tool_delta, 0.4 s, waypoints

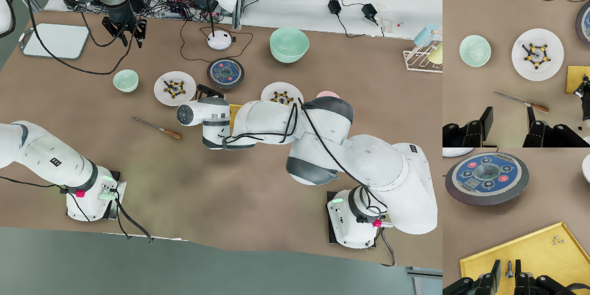R -16 997 636, 28 77 58, 89 1 -45, 22. L -301 660 683, 0 100 0, 100 0 -7, 46. Camera 1044, 1 92 40, 100 -1 0

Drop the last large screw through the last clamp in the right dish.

R499498504500499499499 L500500500500500501499
